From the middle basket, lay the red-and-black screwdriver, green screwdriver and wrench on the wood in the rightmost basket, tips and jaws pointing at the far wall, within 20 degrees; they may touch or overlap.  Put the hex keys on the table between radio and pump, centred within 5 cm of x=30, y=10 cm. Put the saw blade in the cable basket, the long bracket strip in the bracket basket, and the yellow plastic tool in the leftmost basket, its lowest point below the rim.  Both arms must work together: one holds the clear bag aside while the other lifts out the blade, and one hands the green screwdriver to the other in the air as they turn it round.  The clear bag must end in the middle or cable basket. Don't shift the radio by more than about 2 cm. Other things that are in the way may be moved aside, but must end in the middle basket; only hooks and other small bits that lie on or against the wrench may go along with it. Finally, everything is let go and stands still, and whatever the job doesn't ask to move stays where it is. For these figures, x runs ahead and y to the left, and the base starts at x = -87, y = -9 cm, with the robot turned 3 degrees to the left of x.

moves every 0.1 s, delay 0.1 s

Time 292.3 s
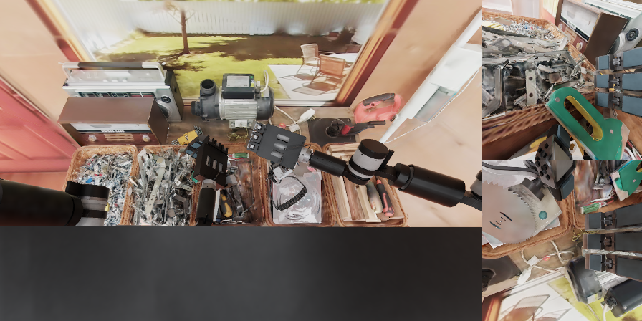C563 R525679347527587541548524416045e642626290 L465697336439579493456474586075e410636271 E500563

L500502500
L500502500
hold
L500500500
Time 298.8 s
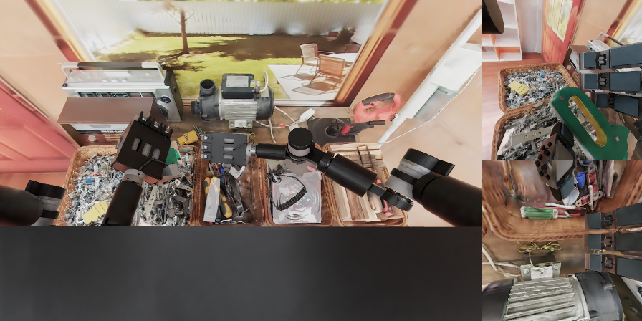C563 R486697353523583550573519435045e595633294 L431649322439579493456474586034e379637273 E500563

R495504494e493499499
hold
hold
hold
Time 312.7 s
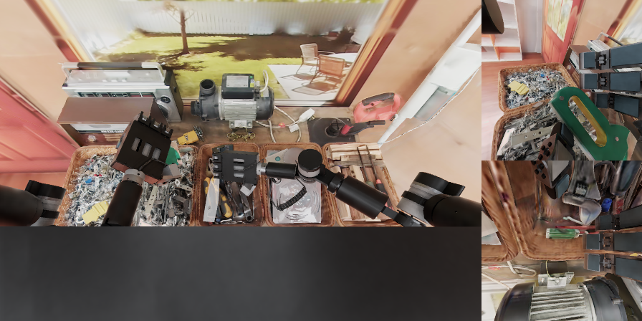C563 R497704346527574562575524438048e603639281 L431649322439579493456474586034e379637273 E500563

R501494498504500501500
hold
hold
hold
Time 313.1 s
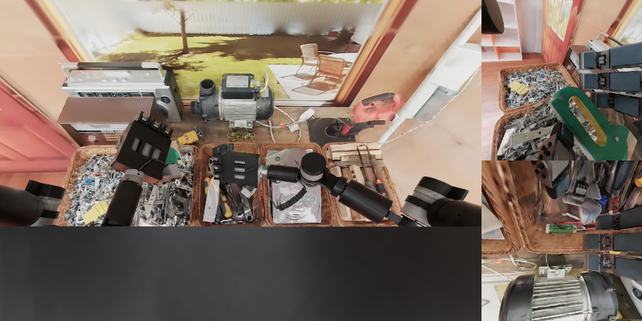C563 R497702345526571565574528440048e605640279 L431649322439579493456474586034e379637273 E500563

hold
R501487498507500501500
R501474495514500503500
R502472493515500504500
R503474492515500504500
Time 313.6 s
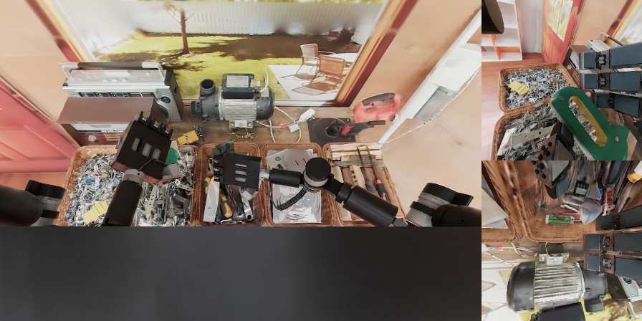C563 R498695344524562575574539444048e608641274 L431649322439579493456474586034e379637273 E500563

R503475491515500504500
R503476489514501505500
R502477489514501505500
R501477490514500504500
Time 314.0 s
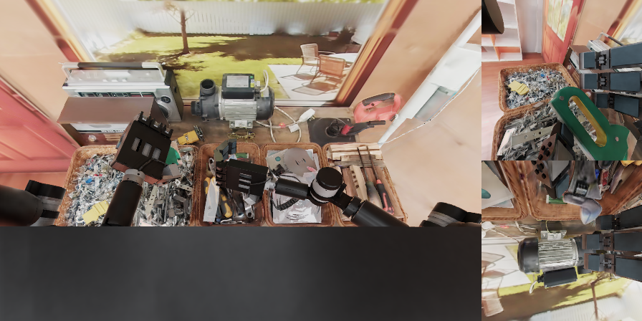C563 R500684341522543588571555455048e610642263 L431649322439579493456474586034e379637273 E500563

R501479491514500504500
R501480492515500504500
R501482492515500505500
R502482492515500505500
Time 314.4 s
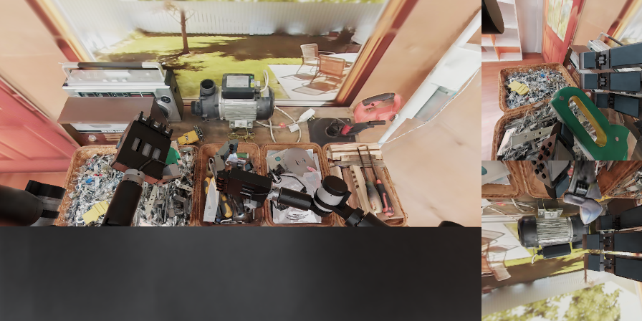C563 R500674338519522596567568471048e608642253 L431649322439579493456474586034e379637273 E500563

R501483490515500505500
R501484490515500504500
R501482490515499504500
R502481491515499504500
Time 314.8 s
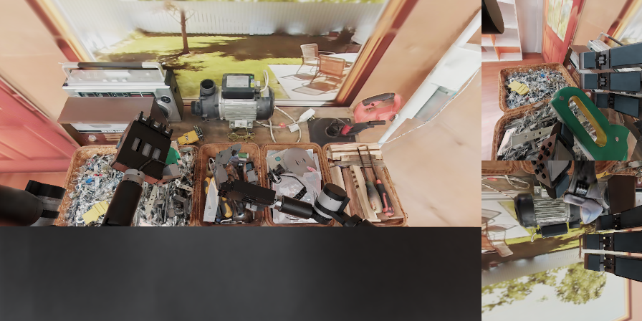C563 R501667334519500598563577488048e605642249 L431649322439579493456474586034e379637273 E500563

R503478488515500504500
R503475485515500504500
R505466483513501504500
R508458483511502503500
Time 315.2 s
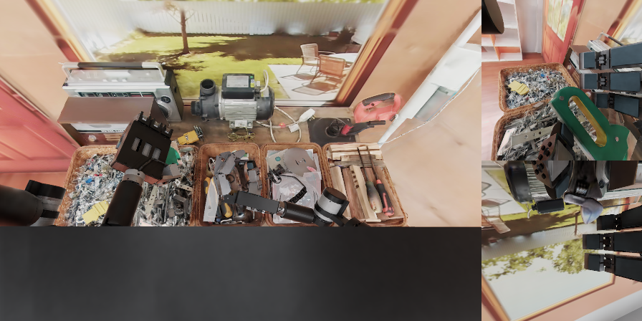C563 R502656329519478596559581506048e604642246 L431649322439579493456474586034e379637273 E500563

R512455484509503502500
R515456486507504501500
R512475492504503501500
R510492496
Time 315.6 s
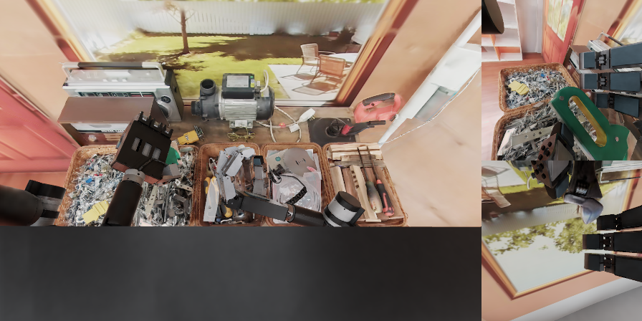C563 R507638322524468591556582514048e609640238 L431649322439579493456474586034e379637273 E500563

R508497498
R507496498
R506497498501501500500
R506497499
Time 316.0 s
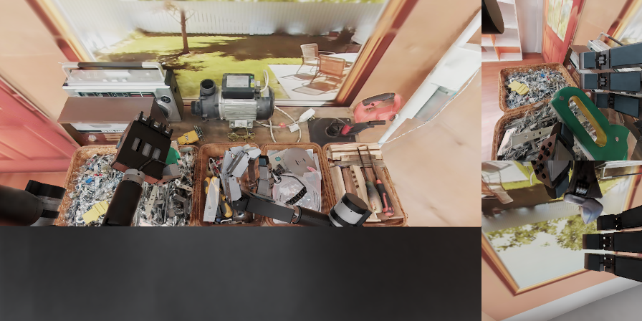C563 R510636321525467591556582514048e612639236 L431649322439579493456474586034e379637273 E500563

R505497499
R505498499
R504498498
R504498499
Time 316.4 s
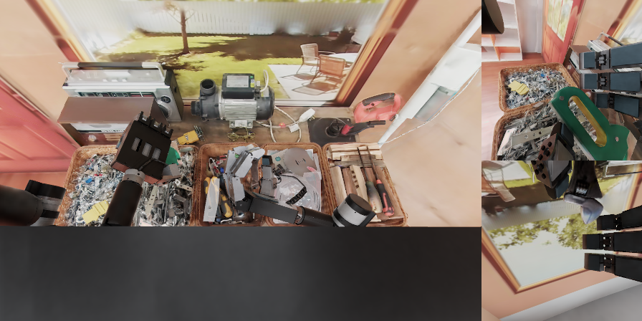C563 R512635321526466591556581514048e614639235 L431649322439579493456474586034e379637273 E500563

R503498499501501500500
R503499499
R503499499
R502498499
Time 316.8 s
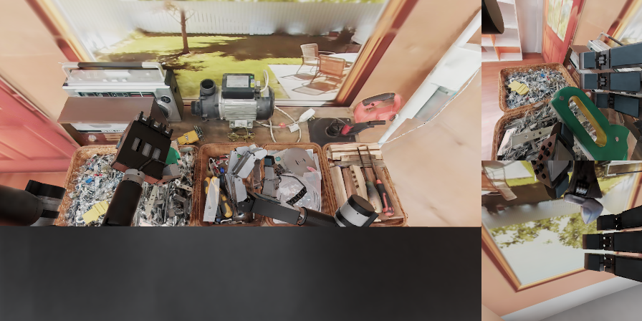C563 R513635321526466590557581514048e615639234 L431649322439579493456474586034e379637273 E500563

R502499499
R502499500
R502499500
R502499499
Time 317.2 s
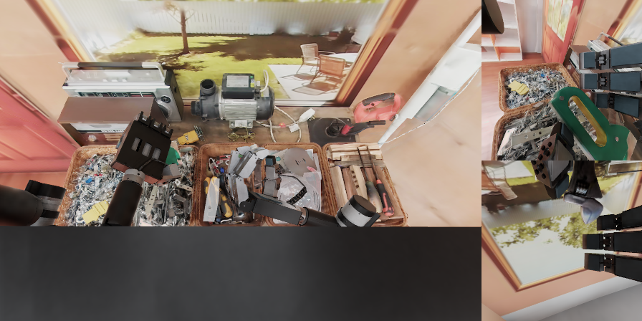C563 R514634320526466590556581514048e615638234 L431649322439579493456474586034e379637273 E500563

R502498499
R502498499
R503499500
R503499500
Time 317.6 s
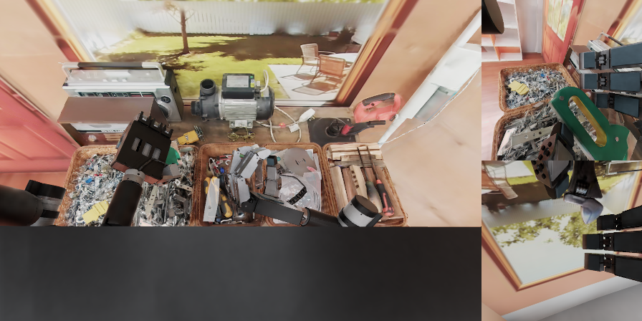C563 R515634320526466590556581514048e616638234 L431649322439579493456474586034e379637273 E500563

R502499499
hold
hold
hold
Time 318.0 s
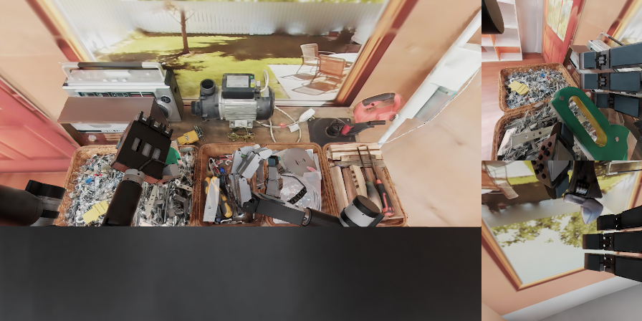C563 R516633320526466590556581514048e617638233 L431649322439579493456474586034e379637273 E500563

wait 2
R507499499501501500500 L504502501
R513499498 L508504502500500499500
R514500498500501500500 L510505503
R513500499 L510505503500500499500
R514500498500501500500 L510504503499500498500
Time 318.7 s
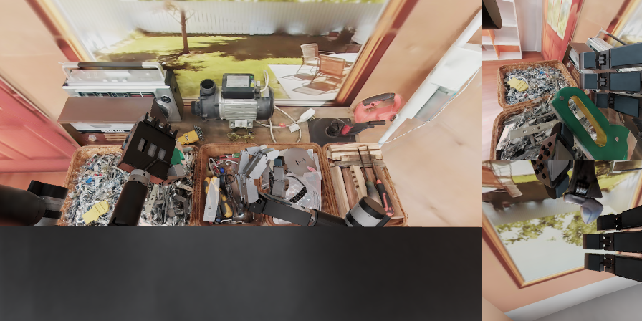C563 R521633319528465589557581514048e620637231 L435651323440580493456475586034e381637273 E500563

R514500498 L510504503
R510500498 L507503502
R510500498500501500500 L507504502500500499500
R513500498 L509505502
